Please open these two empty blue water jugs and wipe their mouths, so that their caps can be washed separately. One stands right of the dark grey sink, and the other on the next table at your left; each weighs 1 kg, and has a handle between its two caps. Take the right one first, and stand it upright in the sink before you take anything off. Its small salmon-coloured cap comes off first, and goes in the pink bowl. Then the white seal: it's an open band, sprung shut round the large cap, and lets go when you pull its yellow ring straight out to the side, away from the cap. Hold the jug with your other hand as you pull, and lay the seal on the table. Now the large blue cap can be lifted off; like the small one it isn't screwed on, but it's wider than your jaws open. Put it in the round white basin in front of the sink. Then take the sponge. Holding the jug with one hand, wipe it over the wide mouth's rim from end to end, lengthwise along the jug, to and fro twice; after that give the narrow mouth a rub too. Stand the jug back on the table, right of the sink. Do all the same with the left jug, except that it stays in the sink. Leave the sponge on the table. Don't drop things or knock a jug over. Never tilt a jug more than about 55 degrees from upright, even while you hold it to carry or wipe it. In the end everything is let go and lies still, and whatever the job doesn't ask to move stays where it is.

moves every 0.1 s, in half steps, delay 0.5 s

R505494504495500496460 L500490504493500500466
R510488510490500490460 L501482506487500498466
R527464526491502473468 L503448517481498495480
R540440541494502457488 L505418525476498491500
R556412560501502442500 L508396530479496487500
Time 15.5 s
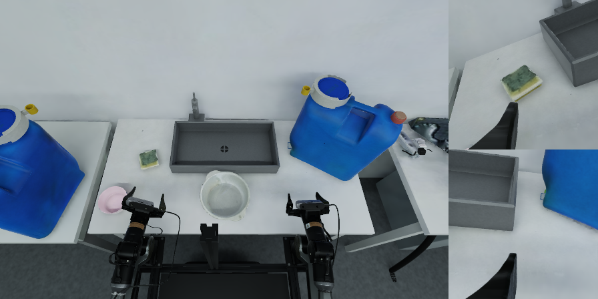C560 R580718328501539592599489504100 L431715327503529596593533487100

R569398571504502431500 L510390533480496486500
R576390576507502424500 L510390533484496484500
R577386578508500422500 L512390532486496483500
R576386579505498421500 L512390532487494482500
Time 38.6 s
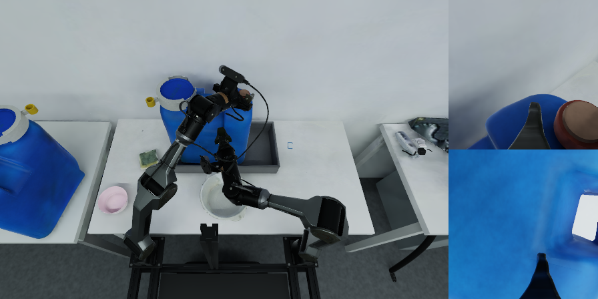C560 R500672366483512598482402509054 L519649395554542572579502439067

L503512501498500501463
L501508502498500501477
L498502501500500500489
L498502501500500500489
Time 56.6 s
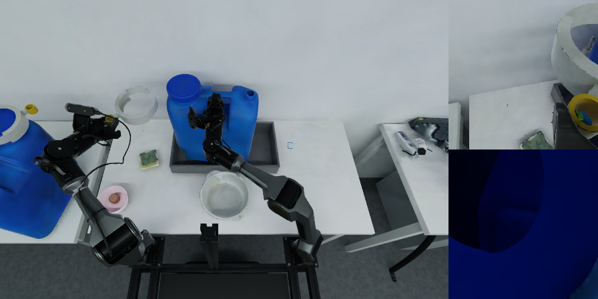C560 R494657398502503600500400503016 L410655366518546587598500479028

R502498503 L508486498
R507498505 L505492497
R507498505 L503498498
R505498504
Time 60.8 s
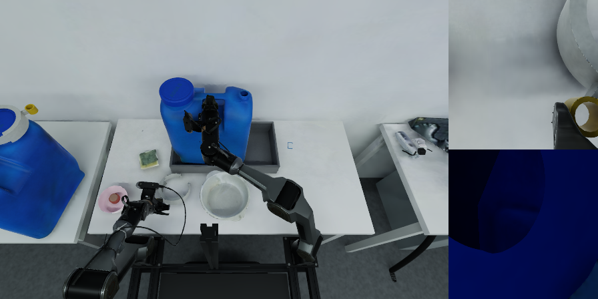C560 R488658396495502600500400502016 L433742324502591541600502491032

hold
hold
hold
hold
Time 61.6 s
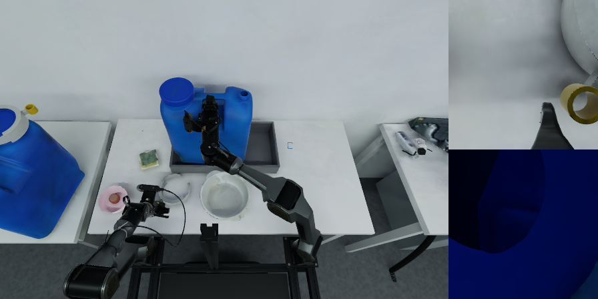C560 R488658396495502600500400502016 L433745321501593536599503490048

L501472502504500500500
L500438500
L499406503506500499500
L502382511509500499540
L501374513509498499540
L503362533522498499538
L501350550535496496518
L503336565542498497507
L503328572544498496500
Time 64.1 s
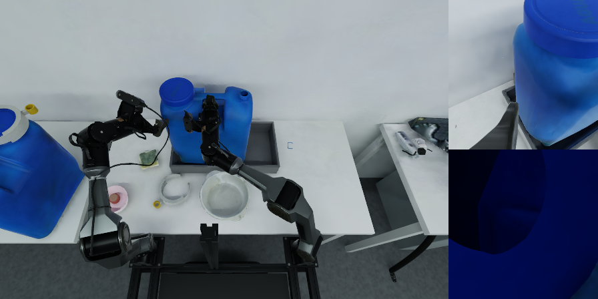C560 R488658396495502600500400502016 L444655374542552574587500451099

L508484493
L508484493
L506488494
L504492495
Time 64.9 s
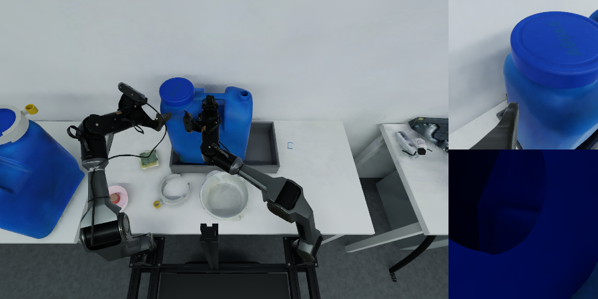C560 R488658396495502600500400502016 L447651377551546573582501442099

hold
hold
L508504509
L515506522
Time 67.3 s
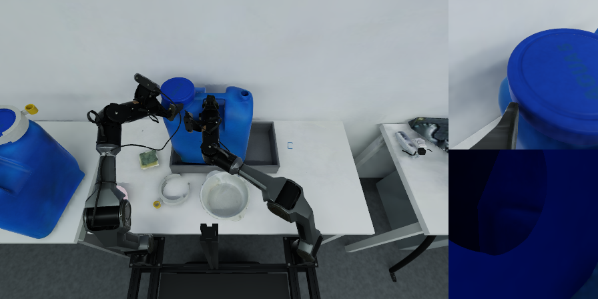C560 R489658396496502600500400502016 L455653389552545573581501442099

L497502499
L497494499
L499486498
L501476497
L501464497
L500448496
L499438494
L499442491
L499450491
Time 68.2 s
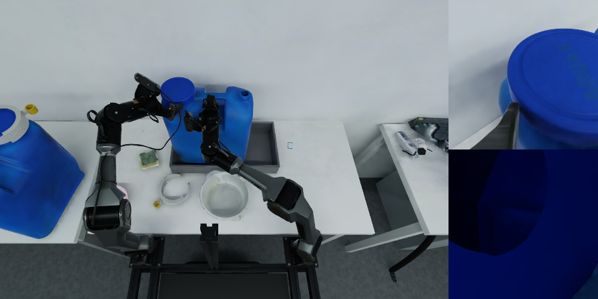C560 R489658396496502600500400502016 L455653389552545572581501441099

L498470492
L497488495
L498498497
L496500498
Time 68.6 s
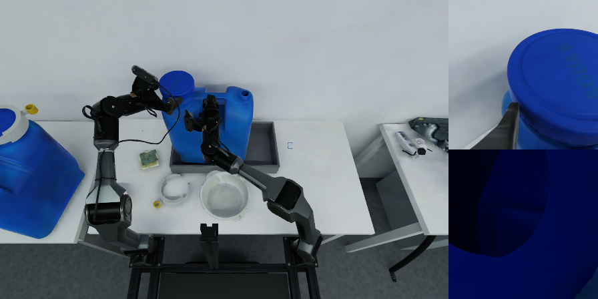C560 R489658397496502600500400502016 L456645389552544573581502441099

L496498498
L498498497
L498498497
hold
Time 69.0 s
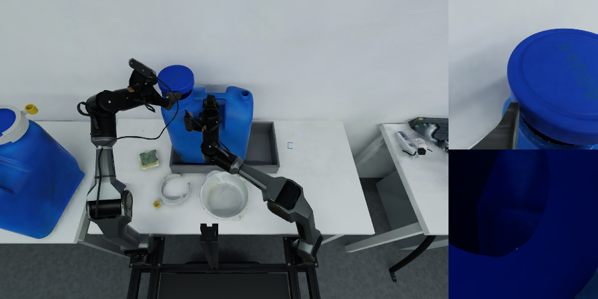C560 R489658397496502600500400502016 L456640389553544573581502441099

hold
hold
hold
L496500489500496500490
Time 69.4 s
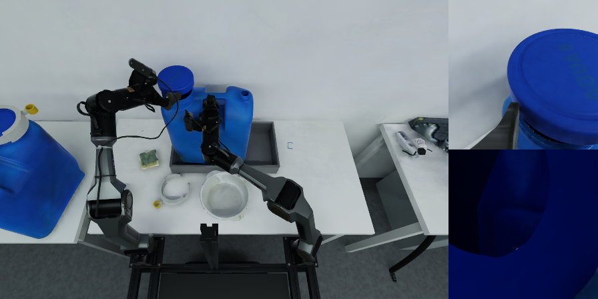C560 R489658397496502600500400502016 L456640389552545572581501441099

L492500479498492501490
L481502451495482503490
L472498428493472504490
L461498398493462504490
L456498380496456505490
L455500367500454504490
L454500365506456503490
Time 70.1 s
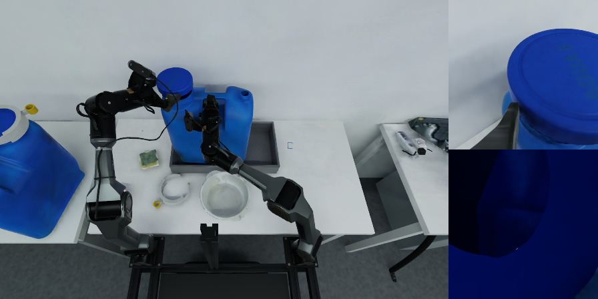C560 R489658397496502600500400502016 L454641387550547573582500443099

L459524373510464501490
L466546381509472499490
L487592410503488501490
L505626437495500503490
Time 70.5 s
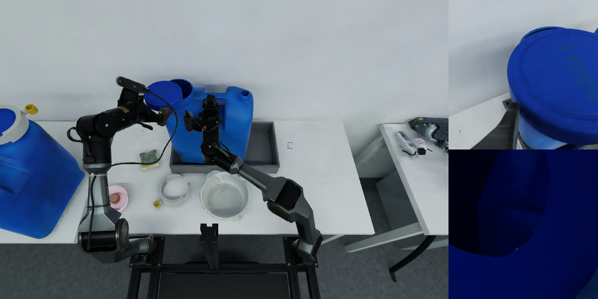C560 R489658397496502600500400502016 L448642369532553579592501461099

L523650464489512504490
L535658477486518504490
L545656486482522506490
L556652489482526506490
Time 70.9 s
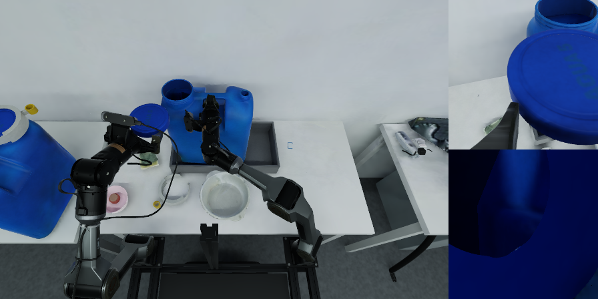C560 R489658397496502600500400502016 L442647347516551585598503480099

L578636483481536507490
L595622477480546509490
L618592469483556510490
L635574466482560513490
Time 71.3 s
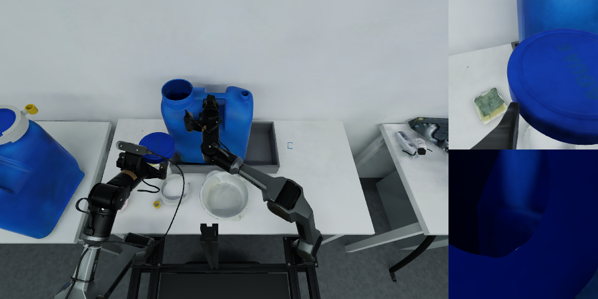C560 R489658397496502600500400502016 L445672339519560578597503475099

L650560464483562514490
L656552465483558514490
L648552472487550514490
L640554479491542512490
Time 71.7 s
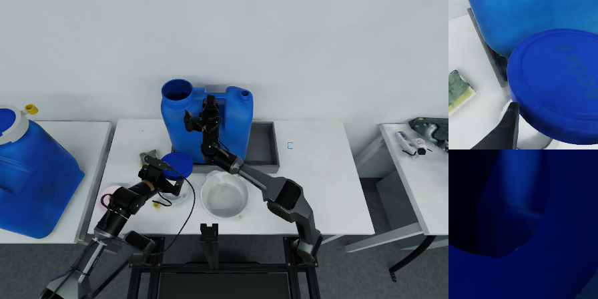C560 R489658397496502600500400502016 L458694335531570565589502455099

L602578489493528511490
L571594498493518508490
L541590504497508506490
L524582502497506506490
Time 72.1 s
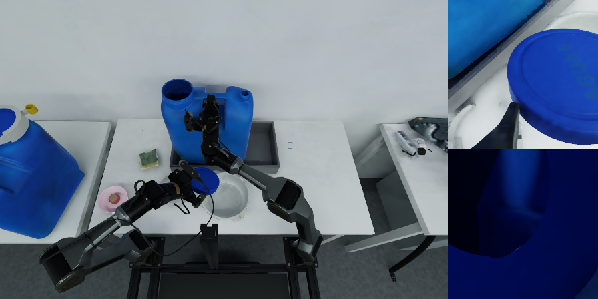C560 R489658397496502600500400502016 L481706329542580542569501428098

L513566499
L509556499
L506548499
L505542497
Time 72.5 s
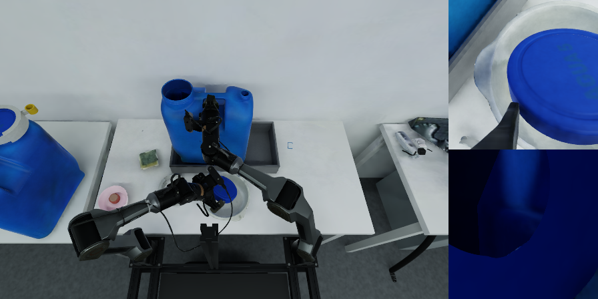C560 R489658397496502600500400502016 L496719328541586531558501419098

L502528496
L502516496
L502510496
L502508496
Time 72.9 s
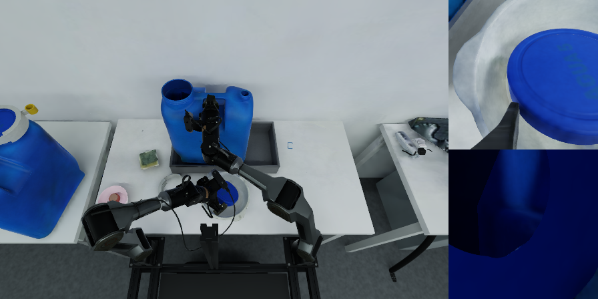C560 R489658397496502600500400502016 L498729328539587529558501418098

L501510495500504500514
L501508495
L501508495
L501506497
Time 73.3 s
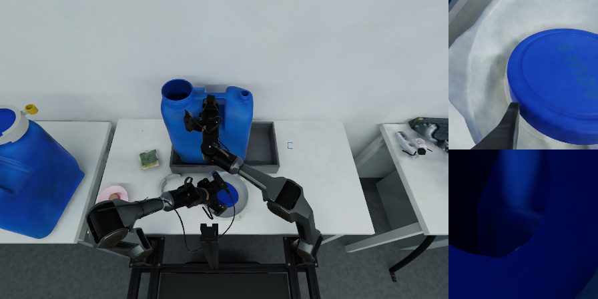C560 R489658397496502600500400502016 L498732329540587529557501418098

L500504496
L498502497
hold
hold
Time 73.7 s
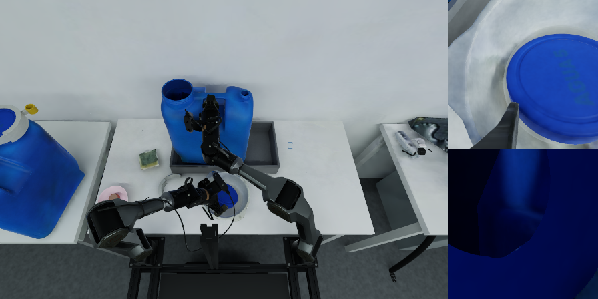C560 R489658397496502600500400502016 L498733329540587529556502417099

hold
hold
L500488500499500503500
L499476498498500504500
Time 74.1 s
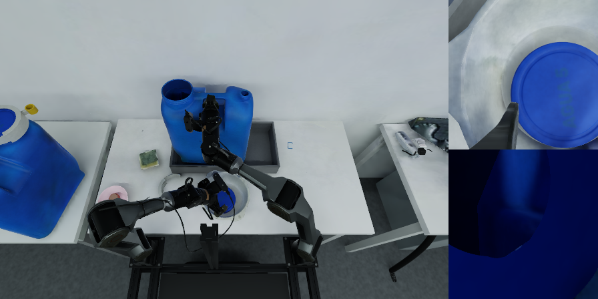C560 R489658397496502600500400502016 L498733328540587529556501417099

L499444498493500511500
L498414501490500515500
L479402512492492514500
L455406522494484510500
L412436544504468500500
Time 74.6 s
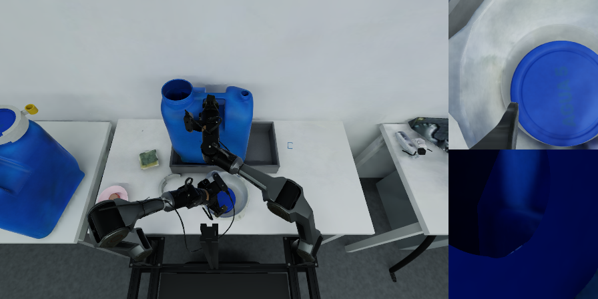C560 R489658397496502600500400502016 L498734328540587528556501417099

L380462567515454489500
L360480581522444483500
L354488587526438481500
L365490585529440479500
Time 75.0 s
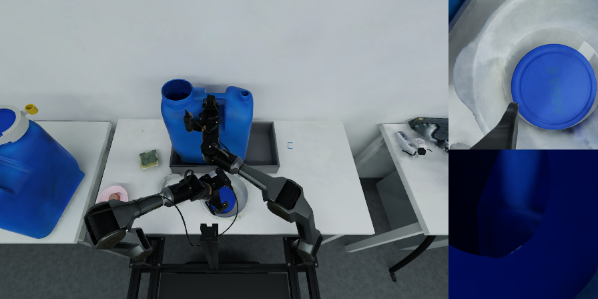C560 R489658397496502600500400502016 L498723328533591523556500417099

L373492580528442477500
L379498570529442474500
L381502562531442473500
L373508553535438477500
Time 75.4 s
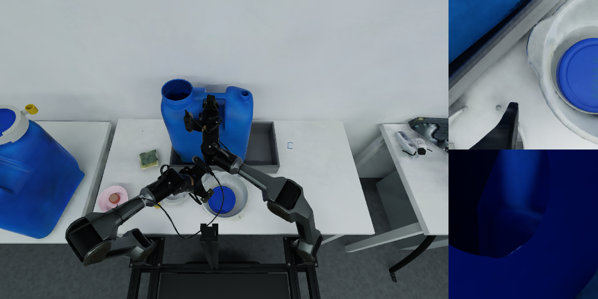C560 R489658397496502600500400502016 L479717337530588536575501434099

L363510547537434483500
L359514547535432493500
L357516548533432502500
L370518543526440508500
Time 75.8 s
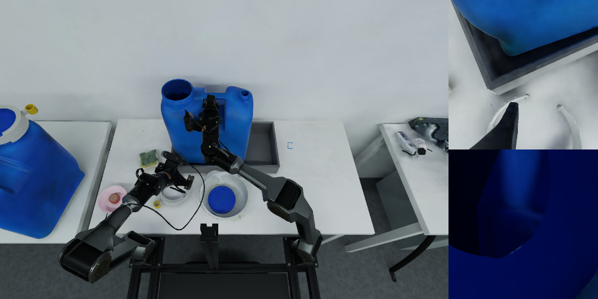C560 R489658397496502600500400502016 L458719349524579556593498463099

L383520538519448512500
L414514527512462514500
L437508518507472512500
L462502510505484509500
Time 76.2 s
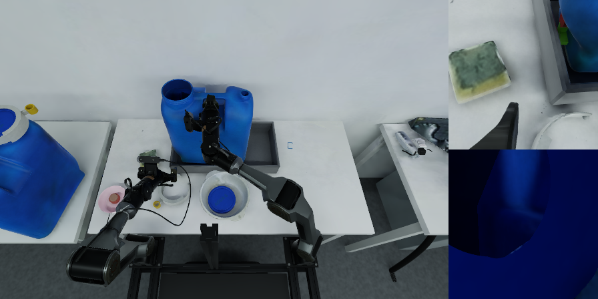C560 R489658397496502600500400502016 L437723356507566575600493497099

L480500505503492505500
L490498503
L494498501
L494498501
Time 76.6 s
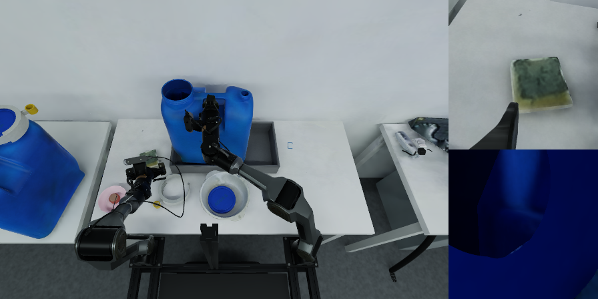C560 R489658397496502600500400502016 L421726362483558579597498523099

L495498503
L497498502
L497498502
hold
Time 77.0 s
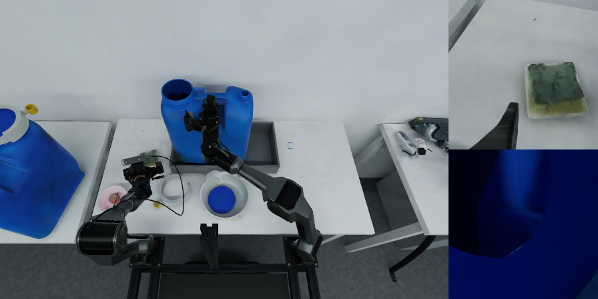C560 R489658397496502600500400502016 L418727362478557579596500527099

hold
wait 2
L500506507502500503500
L497512515504500507500
L495530535511502512500
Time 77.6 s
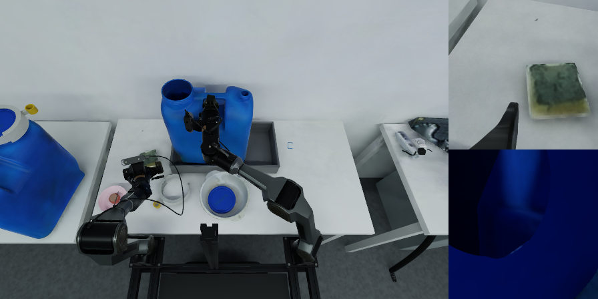C560 R489658397496502600500400502016 L417727362477557579596500528099

L496546549518502515500
L497554559526506508500
L498554564531506501500
L500548560527506494500
L495542556521504492500
